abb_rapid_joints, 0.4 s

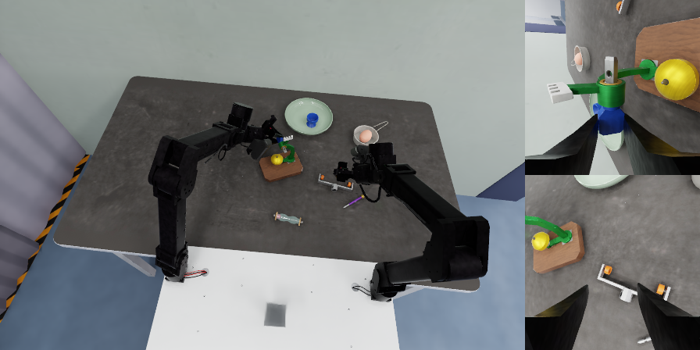R joints 11 79 50 -24 -18 11, 338 -192 99, 47 40 -79, 18 -92 -36, 54. L joints -19 111 78 -5 37 120, 452 32 119, 36 -77 -53, -20 49 -85, 26. Camera -181 40 911, 52 3 -86, 9 -100 1
T_ROB_R: MoveAbsJ [11.2,78.7,49.5,-23.6,-17.8,10.5], vmax, fine, tool0;
T_ROB_R: g_MoveTo 54.4;
T_ROB_L: MoveAbsJ [-19.1,110.7,77.5,-5.3,36.8,120.0], vmax, fine, tool0;
T_ROB_L: g_MoveTo 26.5;

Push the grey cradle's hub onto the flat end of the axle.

T_ROB_R: MoveAbsJ [7.8,93.2,66.7,-44.9,-13.8,9.2], vmax, fine, tool0;
T_ROB_R: g_MoveTo 53.5;
T_ROB_L: g_MoveTo 6.2;
